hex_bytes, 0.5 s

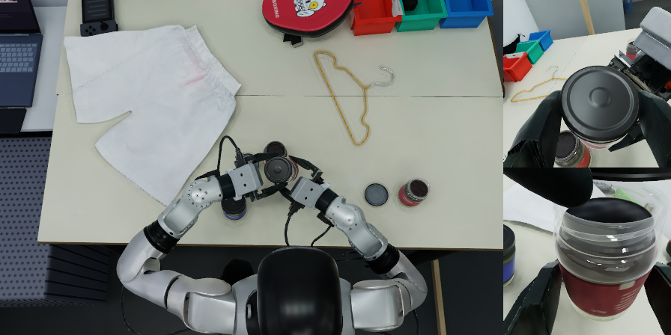R 60 962 308, -73 22 65, 54 -40 74, 58. L 41 898 289, 91 20 37, 32 24 -92, 55. Camera 1109, -1 95 31, 100 1 0

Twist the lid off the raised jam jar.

6458FA74D79C7BF961CBA8667D06CE7F781B78CD36
